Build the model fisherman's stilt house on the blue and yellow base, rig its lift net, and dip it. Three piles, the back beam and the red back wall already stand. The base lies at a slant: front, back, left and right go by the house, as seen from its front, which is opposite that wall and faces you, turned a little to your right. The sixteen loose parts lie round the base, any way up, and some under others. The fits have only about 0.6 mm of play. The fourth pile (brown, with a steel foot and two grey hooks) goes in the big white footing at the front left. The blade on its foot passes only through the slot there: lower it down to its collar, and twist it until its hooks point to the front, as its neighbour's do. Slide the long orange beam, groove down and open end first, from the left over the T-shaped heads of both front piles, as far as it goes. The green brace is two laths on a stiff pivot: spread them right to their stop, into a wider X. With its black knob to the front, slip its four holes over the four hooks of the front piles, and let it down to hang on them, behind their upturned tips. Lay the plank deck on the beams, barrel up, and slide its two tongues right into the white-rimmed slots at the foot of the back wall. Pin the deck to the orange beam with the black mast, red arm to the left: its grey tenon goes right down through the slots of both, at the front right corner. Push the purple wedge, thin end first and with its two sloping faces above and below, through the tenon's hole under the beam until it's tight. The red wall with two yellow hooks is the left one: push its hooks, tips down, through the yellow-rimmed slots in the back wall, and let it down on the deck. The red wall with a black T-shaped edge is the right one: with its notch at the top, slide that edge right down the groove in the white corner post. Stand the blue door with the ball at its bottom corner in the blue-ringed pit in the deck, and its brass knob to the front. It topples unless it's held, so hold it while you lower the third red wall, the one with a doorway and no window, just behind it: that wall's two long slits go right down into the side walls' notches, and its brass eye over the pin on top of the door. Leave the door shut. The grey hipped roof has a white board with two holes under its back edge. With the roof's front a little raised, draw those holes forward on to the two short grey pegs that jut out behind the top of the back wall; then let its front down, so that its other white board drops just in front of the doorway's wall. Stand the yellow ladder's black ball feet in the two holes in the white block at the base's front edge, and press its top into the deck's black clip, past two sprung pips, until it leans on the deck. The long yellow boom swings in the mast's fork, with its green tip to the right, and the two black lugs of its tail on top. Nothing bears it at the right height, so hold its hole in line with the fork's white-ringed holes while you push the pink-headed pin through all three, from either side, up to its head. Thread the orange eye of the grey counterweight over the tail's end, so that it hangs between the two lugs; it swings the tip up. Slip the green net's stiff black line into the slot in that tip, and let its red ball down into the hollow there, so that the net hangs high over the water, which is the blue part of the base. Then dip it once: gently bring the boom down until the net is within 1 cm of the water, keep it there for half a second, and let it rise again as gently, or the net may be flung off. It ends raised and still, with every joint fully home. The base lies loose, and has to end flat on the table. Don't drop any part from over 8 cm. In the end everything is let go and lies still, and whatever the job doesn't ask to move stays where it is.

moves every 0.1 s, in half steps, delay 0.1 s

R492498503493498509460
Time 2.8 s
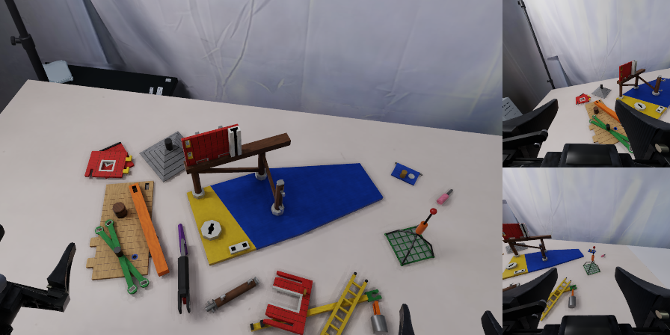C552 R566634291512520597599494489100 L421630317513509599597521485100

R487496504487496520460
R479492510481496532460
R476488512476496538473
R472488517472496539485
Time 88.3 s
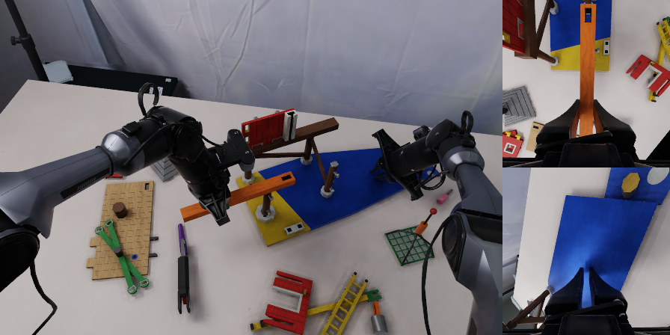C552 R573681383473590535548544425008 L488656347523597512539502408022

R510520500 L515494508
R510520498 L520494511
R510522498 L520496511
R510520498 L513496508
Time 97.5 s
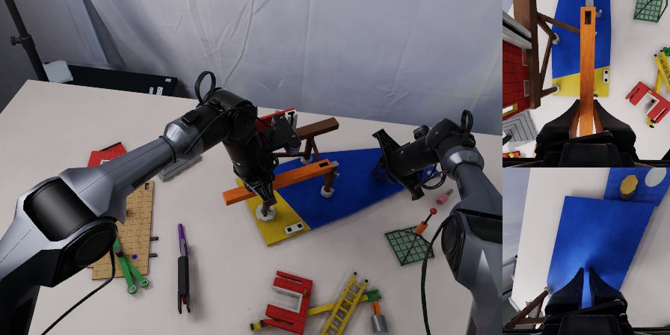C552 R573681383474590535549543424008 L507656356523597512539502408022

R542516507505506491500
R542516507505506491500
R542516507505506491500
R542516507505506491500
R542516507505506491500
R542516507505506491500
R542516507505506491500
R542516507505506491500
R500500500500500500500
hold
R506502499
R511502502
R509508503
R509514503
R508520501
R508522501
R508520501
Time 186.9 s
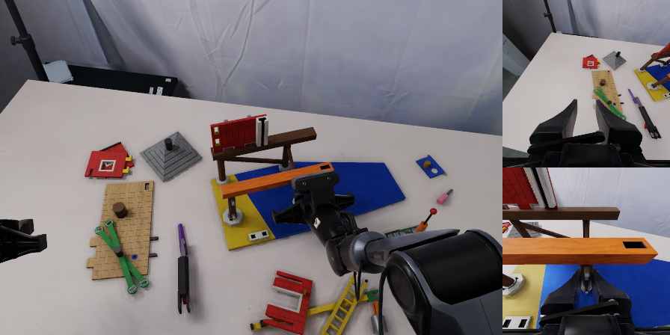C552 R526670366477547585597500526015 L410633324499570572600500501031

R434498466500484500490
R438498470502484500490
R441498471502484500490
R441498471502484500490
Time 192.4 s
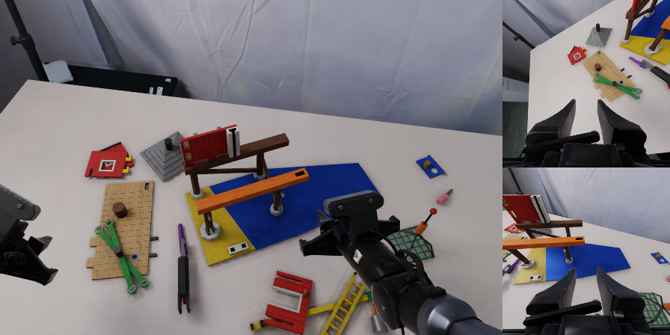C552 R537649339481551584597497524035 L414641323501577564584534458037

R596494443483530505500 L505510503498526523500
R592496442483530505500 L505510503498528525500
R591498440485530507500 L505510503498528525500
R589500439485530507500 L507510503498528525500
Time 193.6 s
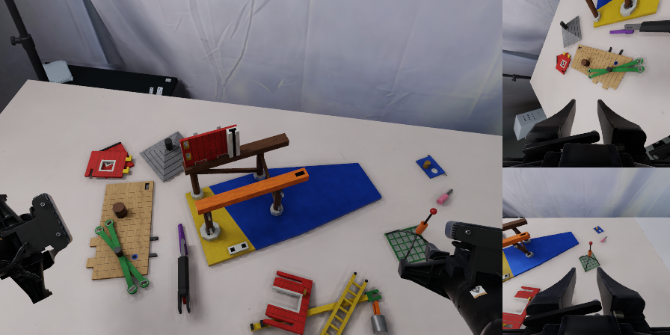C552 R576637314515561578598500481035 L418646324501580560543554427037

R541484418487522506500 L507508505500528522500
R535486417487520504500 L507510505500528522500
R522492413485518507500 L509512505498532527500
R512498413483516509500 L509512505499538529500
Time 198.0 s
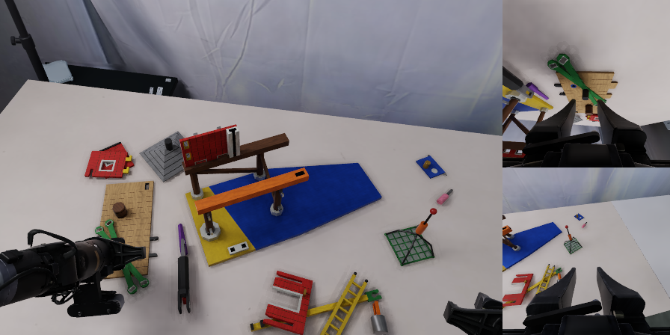C552 R584633293525569567594500465035 L434672329499586551400504492037

L501510508498500502500
L503518516
L505520519
L509510519
L509506519
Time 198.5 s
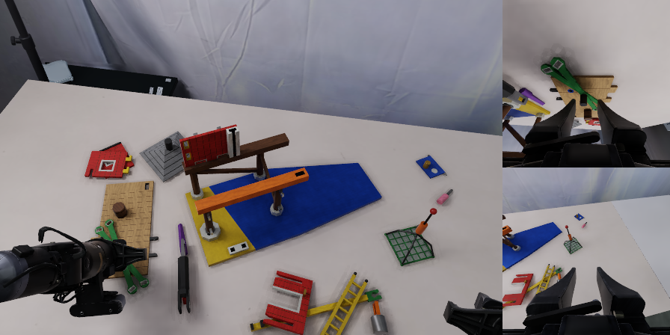C552 R584633293525569567594500465035 L434676330497587549400501492037

L507506519
L505508519
L507508519
L507508519
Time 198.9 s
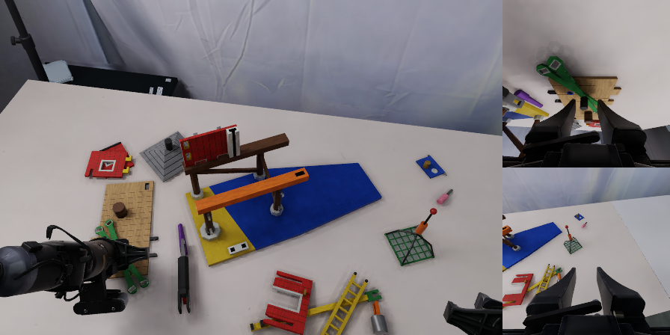C552 R584633293525569567594500465035 L434678331498587549400502492037

L507504519
L507500515
L506496513
L506494511
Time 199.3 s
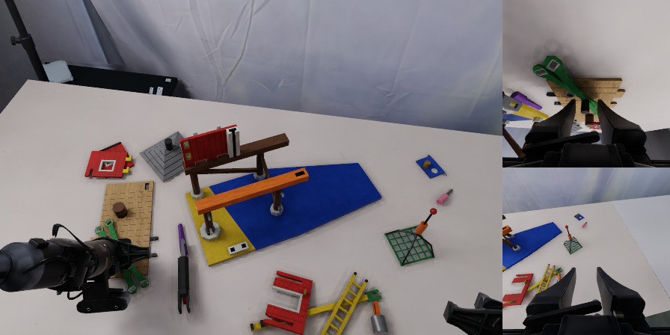C552 R584633293525569567594500465035 L434680332498587549400502493037

L506494509
L506494509
L506494509
L505494507
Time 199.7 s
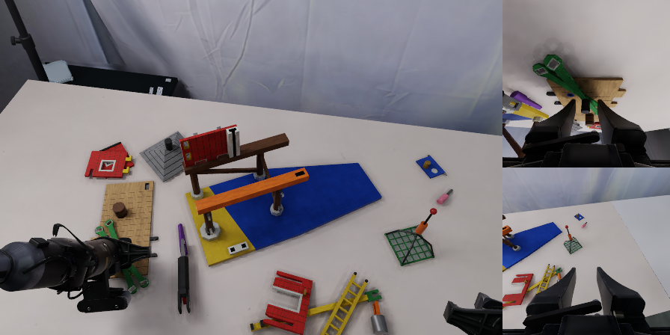C552 R584633293525569567594500465035 L434680333499587549400503493037

L503496506
hold
hold
hold
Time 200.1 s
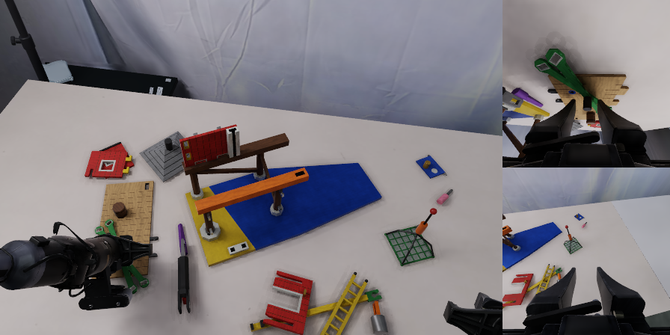C552 R584633293525569567594500465035 L435679334499587550400503493037

hold
L500500498500500502463
L500500500500500502463
L500500500500500502478
L498500500500500502488
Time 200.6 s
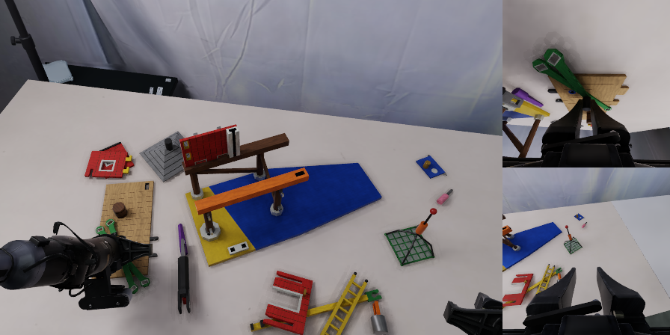C552 R584633293525569567594500465035 L435679334499587550400503493013

L498500498500500502488
L498500498500500502488
hold
hold
hold
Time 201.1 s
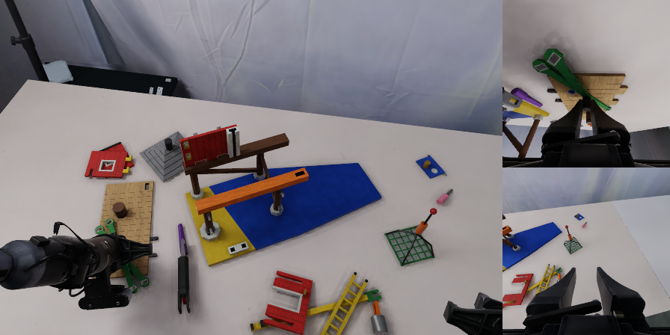C552 R584633293525569567594500465035 L435679334498587550400502493013

hold
L498472498
L498444498
L489442508500492500490
L480452515500482498490
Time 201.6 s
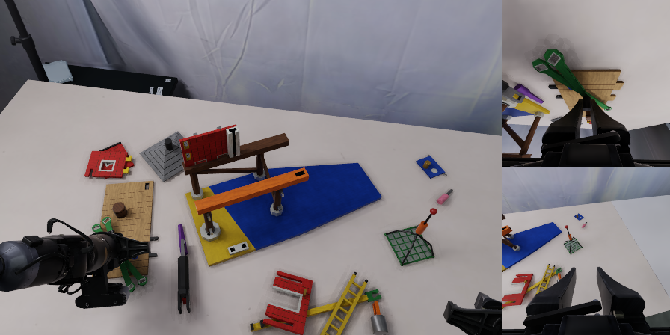C552 R584633293525569567594500465035 L434676333498587550400501493013

L463470524499466496490
L450480531500458498490
L445484534500452498490
L440490532500450498490
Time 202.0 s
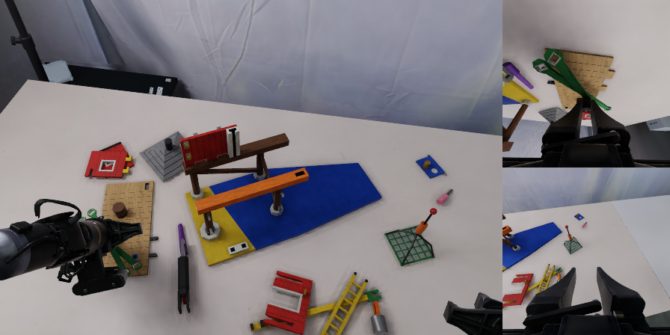C552 R584633293525569567594500465035 L430671336491587548402502479013

L440494528499448496490
L438496527499448496490
L437498523500448498490
L437498523500448498490
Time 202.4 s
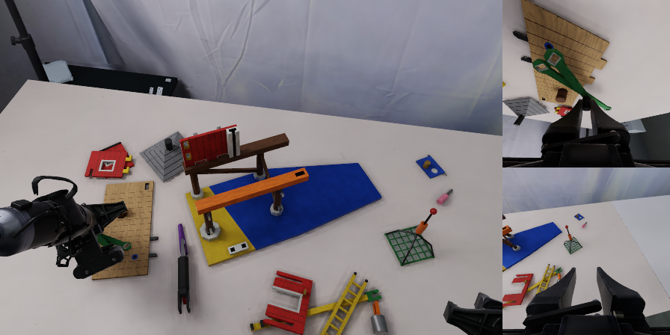C552 R584633293525569567594500465035 L421670341479588543411501454013

L436498519502448498490
L434498517502448498490
L434498515502448500490
L433500513502448500490
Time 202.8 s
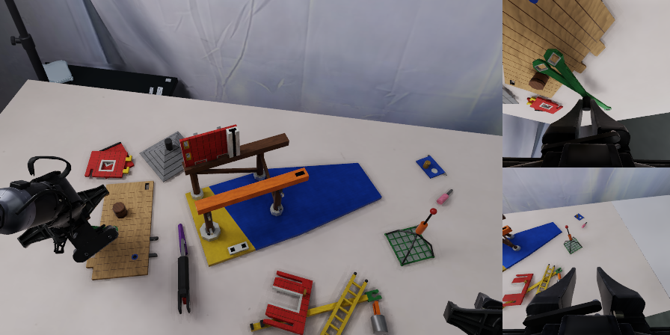C552 R584633293525569567594500465035 L410670344467588534430501429013

L433502509502448500490
L432502507502448500490
L432504505504448499490
L432504503504448501490
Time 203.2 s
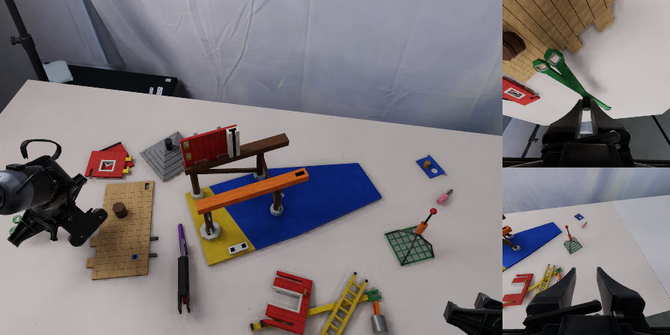C552 R584633293525569567594500465035 L399671346458588523452500412013

L435508501504452501490
L441510500505458503490
L460506501502470502490
L474514502502482502490
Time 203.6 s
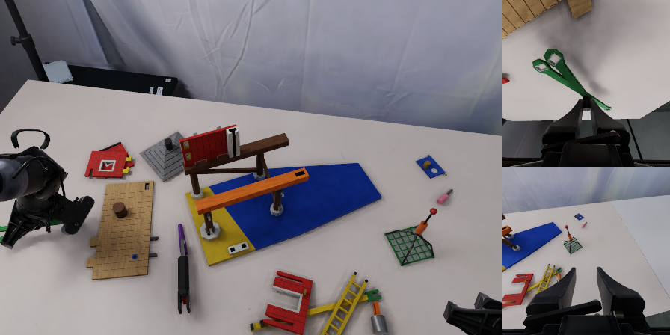C552 R584633293525569567594500465035 L391673346453587513473501404013

L484518503502492502490
L488524502504494501490
L490516504
L492516503
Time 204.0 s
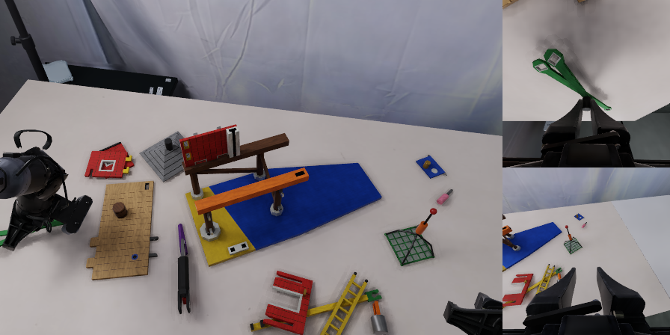C552 R584633293525569567594500465035 L388676346452587510481500402013

L492516501
L494518501
L494520499
L494520501
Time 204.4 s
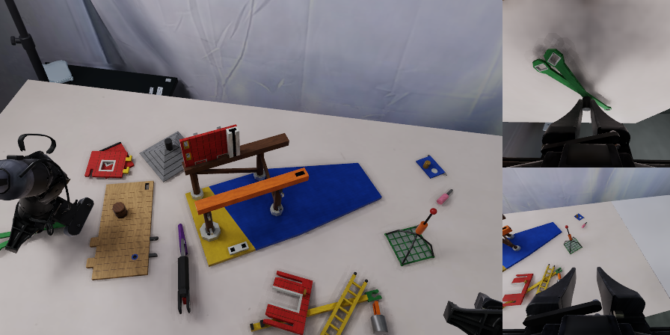C552 R584633293525569567594500465035 L388678346451587510482501402013

L494516501
L496510501
L496504499
L496502499
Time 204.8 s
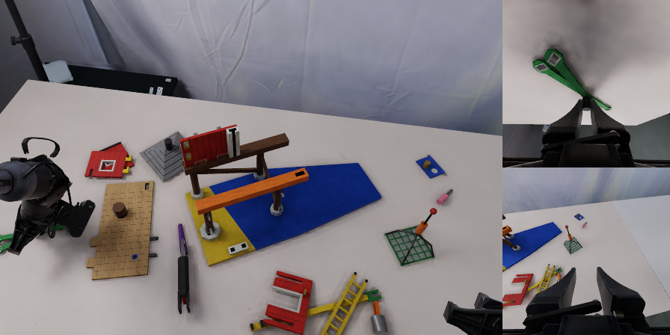C552 R584633293525569567594500465035 L388680346451587510482501402013

L496502499
L496502501
L496500501
hold
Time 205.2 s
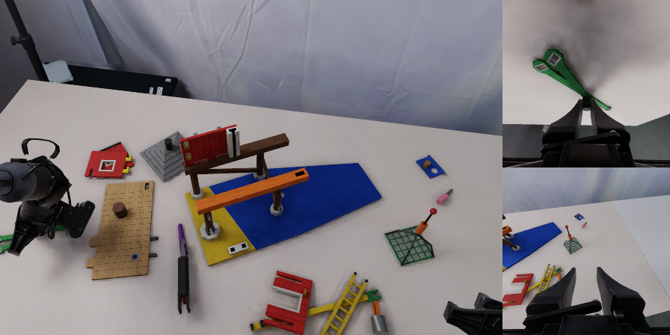C552 R584633293525569567594500465035 L388681346451587510482502402013

hold
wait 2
L500504500
L500510500
L500508502500510500490
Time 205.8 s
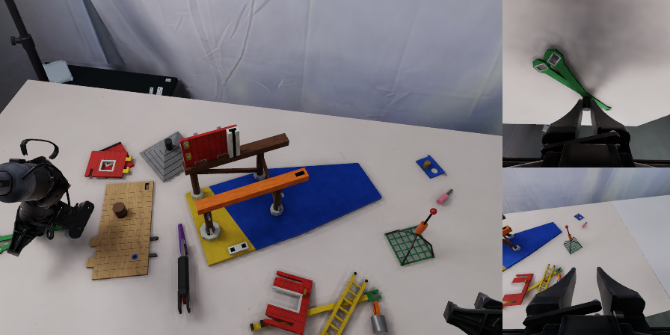C552 R584633293525569567594500465035 L387681346451587511482502402013

L500506500500520500490
L500506500498528500490
L500506498496532501490
L500506498496534501490
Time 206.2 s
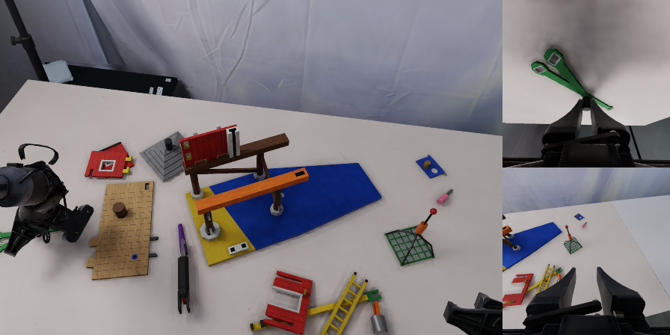C552 R584633293525569567594500465035 L387681347452586516473503404013

L502506498496534501490
L502506498498536500490
L502506498498536500490
L502506498496534501490
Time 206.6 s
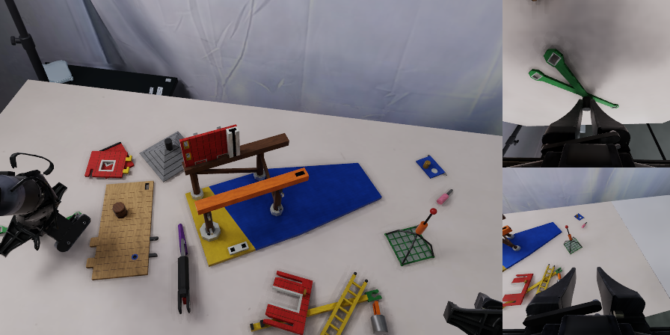C552 R584633293525569567594500465035 L387681347456586525455503411013

L502506498496534501490
L502506498498534500490
L501506496498534500490
L499500496498522500490
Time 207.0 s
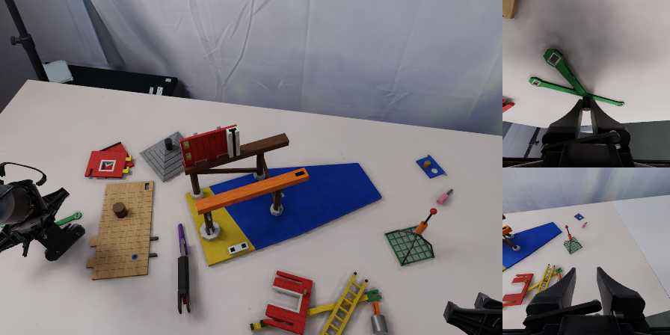C552 R584633293525569567594500465035 L387681347461586532440502420013

L500496498498512498490
L502496498498506498490
L504496499
L502496500
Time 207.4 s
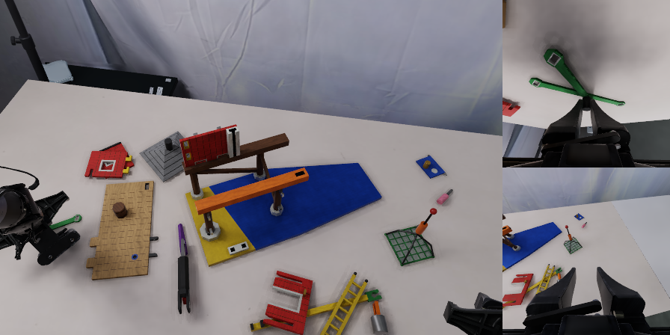C552 R584633293525569567594500465035 L387681347464587534434502425013

L502496500
L502496502
hold
hold
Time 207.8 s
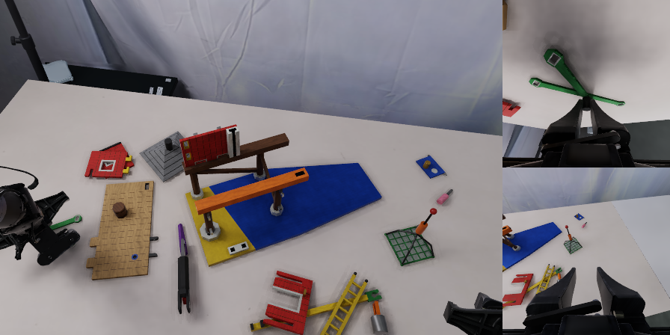C552 R584633293525569567594500465035 L387681347464587534434502425013

hold
hold
hold
hold
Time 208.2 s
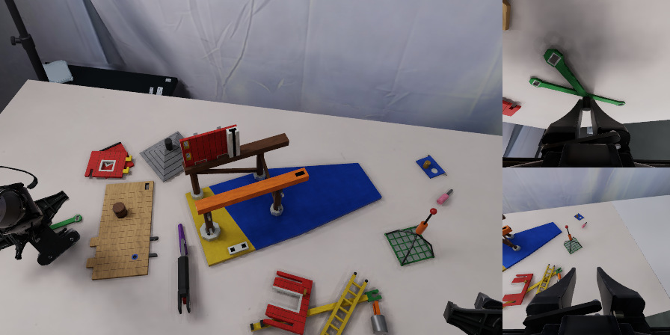C552 R584633293525569567594500465035 L387680347464587534434502425013

R499494518498502511474 L502472502
R496490537493504519474 L504444501500502502490
R496482563491510530486 L515430493503500495490
R497478578492516536500 L526430486507494491490
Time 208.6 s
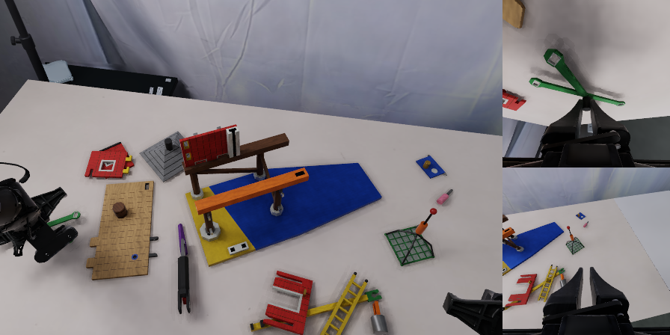C552 R583632295522571566594503465011 L388677347465587535434503425013

R498484561494514527500 L526452486506494489490
R494492564494516527500 L538464486512492484490
R490496573490516528500 L550466486516492477490
R491496566492516526500 L550472484515492479490
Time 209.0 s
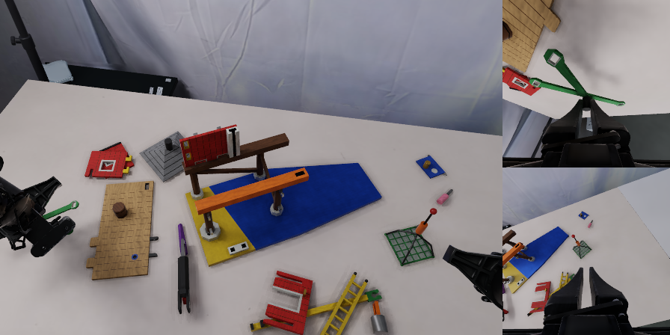C552 R582630307514578561588518457009 L392666345469587540437513423013

R487502571492520524500 L554478483514492475490
R482508574490520524500 L556480483516492473490
R482510572489520522500 L554480485516494475490
R478516573489520522500 L557480489516494475490
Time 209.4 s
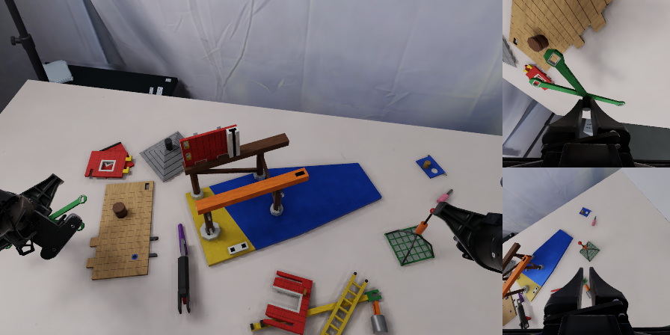C552 R580631319508583555580527447009 L401662342479586546444528422013

R472522574489522522500 L559480490518494473490
R471524572489522522500 L555482491518494473490
R467530570489522520500 L555482491515492471490
R463534571489522520500 L557482490515494471490
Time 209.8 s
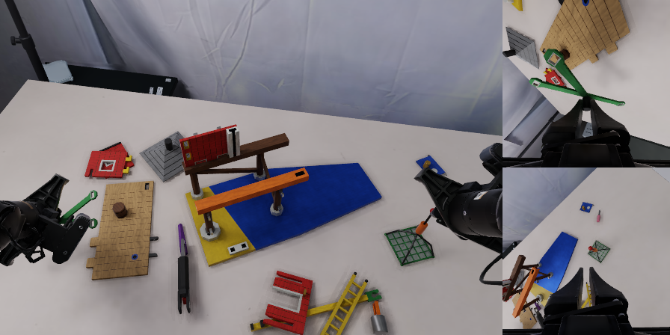C552 R576634330504587550570533436009 L409658340489584553451542424013

R461536569489522518500 L557480490515494469490
R460542565489524518500 L555482491515492469490
R458546562488526516500 L556480493515494469490
R455550560487526516500 L556480493513494469490
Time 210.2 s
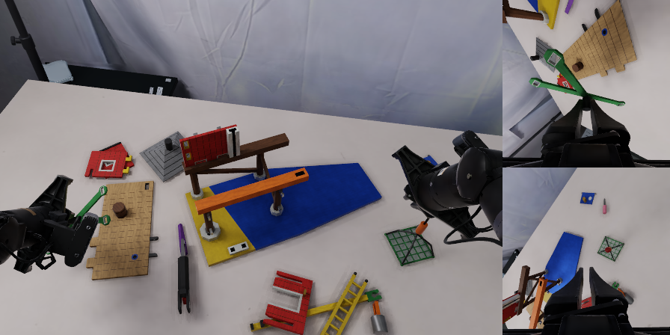C552 R569641341501590544558535426009 L418655338500580560461555426013

R455552556488526516500 L554480493513494467490
R452556553488526514500 L553480491511492468490
R451558549488526514500 L553480491511494468490
R467538534491518510500 L536486496508494476490
